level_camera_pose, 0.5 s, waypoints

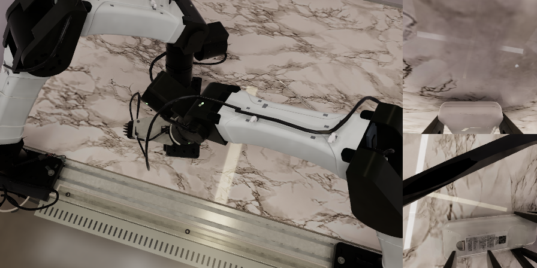R -44 649 269, -28 94 21, 4 -21 98, 31. L -43 685 351, -7 93 -36, 99 4 -10, 55. Camera 701, 2 92 40, 100 -2 0
R489662317472594521504479598031 L489671338493593464599504490055

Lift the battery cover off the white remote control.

L490671338496594465600502493030
